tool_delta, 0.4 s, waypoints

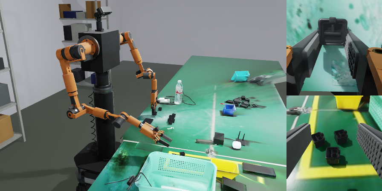R 157 804 1366, 86 41 -31, -34 -1 -94, 55. L 90 877 1979, 1 100 0, -33 0 -94, 28. Camera 909, 0 34 94, 100 0 0

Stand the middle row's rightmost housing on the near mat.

R497499501500499500501 L497502514499499502495
